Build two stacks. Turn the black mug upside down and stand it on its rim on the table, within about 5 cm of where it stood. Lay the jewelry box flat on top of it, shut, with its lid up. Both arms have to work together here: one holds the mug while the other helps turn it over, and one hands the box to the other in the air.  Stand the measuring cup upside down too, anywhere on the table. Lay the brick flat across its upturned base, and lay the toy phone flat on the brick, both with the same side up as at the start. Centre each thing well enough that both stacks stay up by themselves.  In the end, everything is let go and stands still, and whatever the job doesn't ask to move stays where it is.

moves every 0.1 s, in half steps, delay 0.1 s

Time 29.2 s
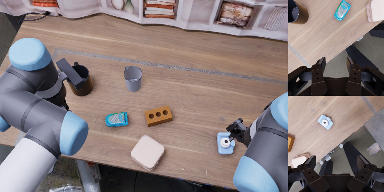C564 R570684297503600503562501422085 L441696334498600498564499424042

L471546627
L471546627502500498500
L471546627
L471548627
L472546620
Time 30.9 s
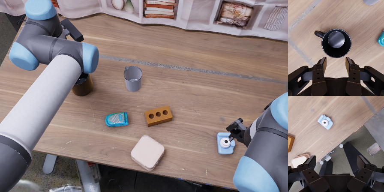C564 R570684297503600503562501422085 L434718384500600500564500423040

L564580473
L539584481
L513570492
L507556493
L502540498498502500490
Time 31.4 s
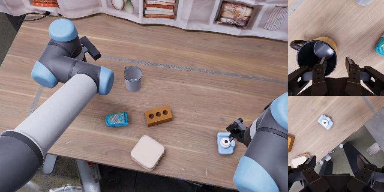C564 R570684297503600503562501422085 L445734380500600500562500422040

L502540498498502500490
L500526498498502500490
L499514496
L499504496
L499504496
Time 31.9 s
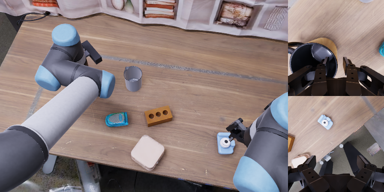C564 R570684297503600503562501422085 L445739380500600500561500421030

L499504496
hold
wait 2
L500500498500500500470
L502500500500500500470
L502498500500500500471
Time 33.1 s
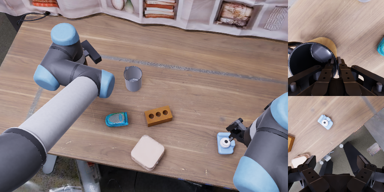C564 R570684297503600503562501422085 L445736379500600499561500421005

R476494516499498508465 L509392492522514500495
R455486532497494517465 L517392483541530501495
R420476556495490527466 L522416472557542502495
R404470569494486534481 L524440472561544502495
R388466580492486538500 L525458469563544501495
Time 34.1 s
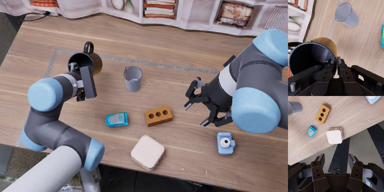C564 R535674322462592492569523431050 L453709368516575564515562423005

R386464580492486538500 L526460465561544502495
R386464580492484538500 L526460465562546504495
R386464580492484538500 L526462465562546504495
R386464580493484540500 L526462463562546504495
R390464578493486540500 L524464463559544502495
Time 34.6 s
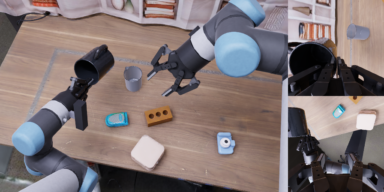C564 R509665340437575481567540437050 L459700360542539582491591460005

R393466575492486538500 L524464463557542502495
R413472562493488530500 L519472470547534502495
R431478548496490523500 L516476477537526502495
R464490524498494511500 L509486490520514501495
R484496511 L504490497508506501495
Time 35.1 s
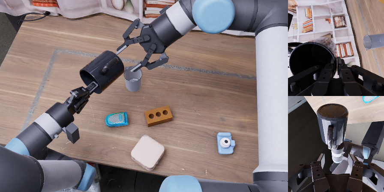C564 R489659354423557471561553441050 L464694353564510576484599500005

L500496502
L498494502
L498496502
L498494502
L500496500
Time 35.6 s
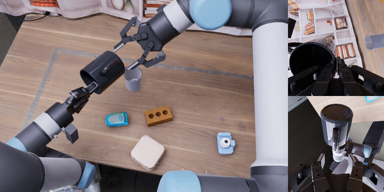C564 R488659355423557470561553441050 L464694353565509575484599502005

hold
hold
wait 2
R473516498493502497500
R448532495488504492500
R433544489488504492500
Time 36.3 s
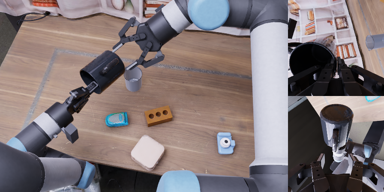C564 R486660355423557470562551440050 L464693353565509575484599502005

R440544484493504495500
R455536483498502498475
R465526484500500500475
R482510491500500500476
R493502493500500500491
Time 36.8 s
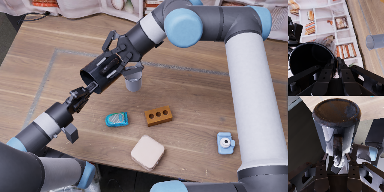C564 R475669352425558468562547437030 L464693353565509575484599502005

R500496498
R499496496
R500496498
R502496498
hold
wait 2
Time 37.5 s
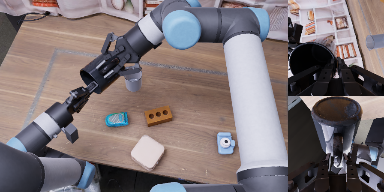C564 R474669352425558468562547437025 L464693353565509575484599502005

hold
R502500500500500500493
R502502500500500500493
R502502500500500500486
R500502500500500500493
R500500500500500500493
hold
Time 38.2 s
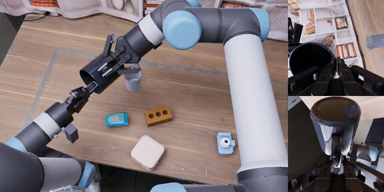C564 R474669351425558468562546437012 L464693353565509575484599502005

hold
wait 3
R500500500500500500488 L502500500500500500535
R500500500500500500488 L502500500500500500535
R500500500500500500489 L487498484500500500535
L472498468500500500524
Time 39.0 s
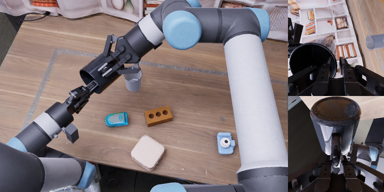C564 R474669351425558468562546437011 L464693353565509575484599502022

L450494444500500500512
L440494431
R495518507512494498490 L436488424
R488534514526488496490 L443484427
R480560524544478495490 L455482439
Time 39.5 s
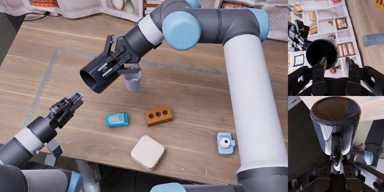C564 R474670352426560469564549440011 L453691340565508575484599503040

R476572526554472493490 L463486452
R473584529559468492490 L481494475
R471584531561468490490 L490500490
R469584532563468491490 L500506498
R469584532563468491490 L498506498
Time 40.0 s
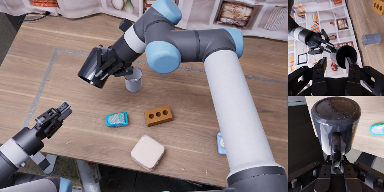C564 R469688359435574483576562480011 L447688332565508575484599503040

R471586531561468491490 L500506500
R471584531561468490490 L498504500
R469586532561466490490
R469588532561466490490
R469590534561466491490
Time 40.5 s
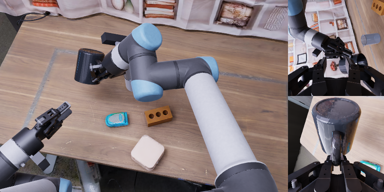C564 R462706367442581507579553530011 L447688332565509575484599502040

R469590534561468491490
R469590532561468491490
R469590532561468490490
R469596532561468490490
R469602532561468490490
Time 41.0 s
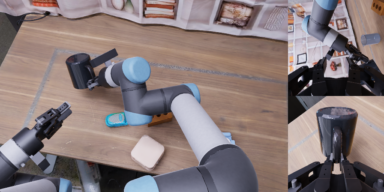C564 R456725375443575533569522569011 L447688332565509575484599502040

R477614520544478495490
R486620513526486496490
R500500500500500500490
R500500500
R502504500
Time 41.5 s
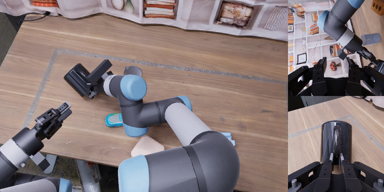C564 R453735378441569542561503580011 L447688332565509575484599502040

R498494498
hold
hold
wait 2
R500484502498498500490
R500468502
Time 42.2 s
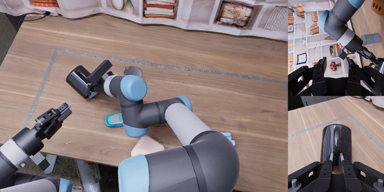C564 R453735378441569542561503580011 L447688332565509575484599502040

R503466518499480494490
R504478534502464489490
R506488548502450486490
R508494547501448484490
R510498549501448484490
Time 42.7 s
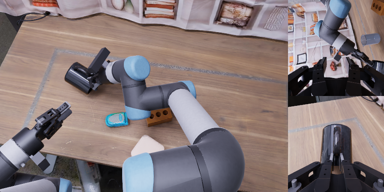C564 R453730383438573528541500591011 L447688332565509575484599502040

R510500549501446484490
R510502549499448484490
R510502549501448484490
R510502549502450486490
R510504547502450486490
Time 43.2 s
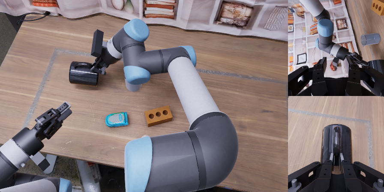C564 R455730394442581502500497600011 L447688332565509575484599502040

R509504543500452486490
R511504541500456486490
R508504537500460488490
R506504534500464488490
R504506524498470490490
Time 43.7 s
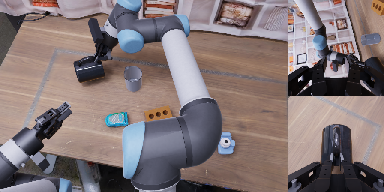C564 R457729403453587484465499594011 L447688332565509575484599502040

R503506520499478492490
R502506510500488498490
R499506504
R498506498
hold
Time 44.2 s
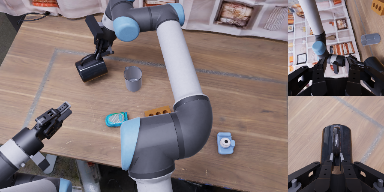C564 R458730406459589478454501589011 L447688332565509575484599502040

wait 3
R500508500
R500516500
R500522500
R500524500
R500516500
R500510498
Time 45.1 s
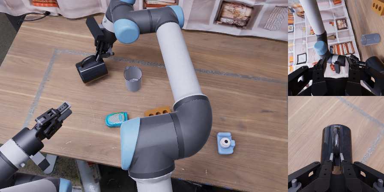C564 R457733406459589478453500588011 L447688332565509575484599502040

R500504498500500498514
R500504498500500498507
R496498499505500491507
R493498497509500482500
R489494494517500467500
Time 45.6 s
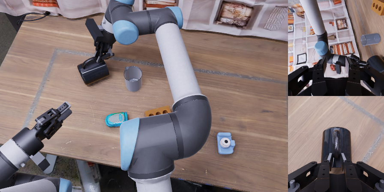C564 R457734406462590479453501588018 L447688332565509575484599502040

R489490494523500457500
R491490493528500451500
R495490495530500448500
R495490497529500446500
R495490497527500447500
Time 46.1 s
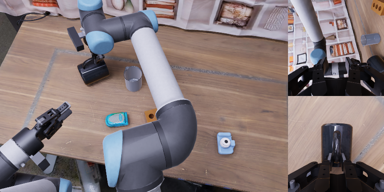C564 R455734405496600497453501588018 L447688332565509575484599502040

R496492499527502447500
R498498498527502447500
R498500500529500446500
R498502500529500446500
R498502500530500448500
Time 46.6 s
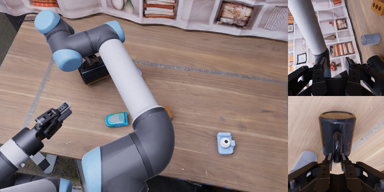C564 R455732404537591519454501589018 L447688332565509575484599502040

R498504498528500449500
R498504498523500456500
R498504498518500464500
R498504500511500480500
R500504500505500491500
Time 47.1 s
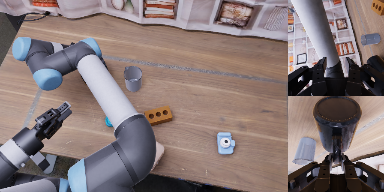C564 R454732404565568534454500589018 L447688332565509575484599502040

R500504500
hold
hold
hold
hold
hold
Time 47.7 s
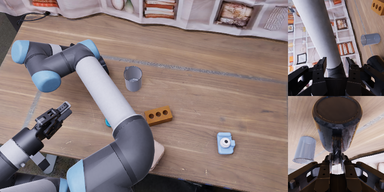C564 R454733404566566534454500589018 L447688332565509575484599502040

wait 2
R504504501
R509510505
R507508505500500500482
R505502503500500500482
R502496502500500500483
R504496501500500500489
R504496499500500500489
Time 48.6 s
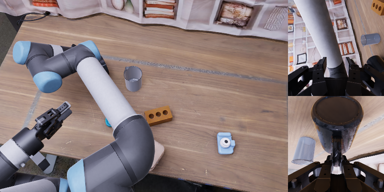C564 R455734405566566535454500589011 L447688332565509575484599502040

R502496500500500500489
R502478502
R502458502
R503454491497508521490
R503458483497516539490
R502472475497522555490
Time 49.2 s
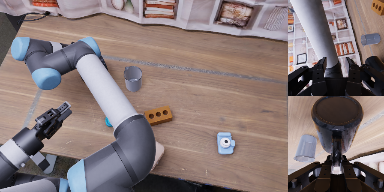C564 R455730404563571532456499590011 L447688332565509575484599502040

R502480475498522557490
R502486473498524561490
R504484475496524562490
R504484475496526562490
R504484475496524560490
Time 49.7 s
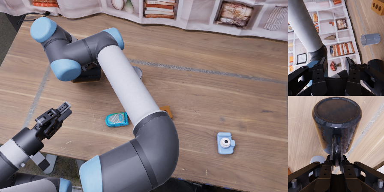C564 R454729397529594520477487596011 L447688332565509575484599502040

R502484475498524559490
R502484475498524559490
R502484475498524561490
R502484475496524562490
R502484475498524559490
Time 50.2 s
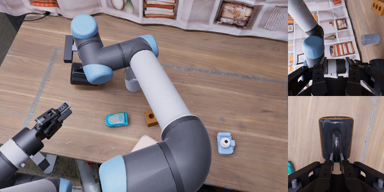C564 R454729391486598514502486599011 L447688332565509575484599502040

R502482475496526560490
R502482475498524559490
R502482475498524559490
R503484479499520551490
R503484483499518541490
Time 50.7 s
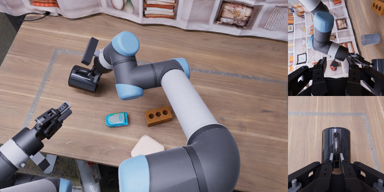C564 R453728385447583517526496597011 L447688332565509575484599502040

R505484493500510522490
R504486499502504510490
R505486503
R502486502
R502488502
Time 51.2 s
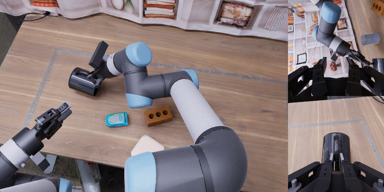C564 R453728383437575520531502595011 L447688332565509575484599502040

R502488502
R502490502
R502494502
hold
hold
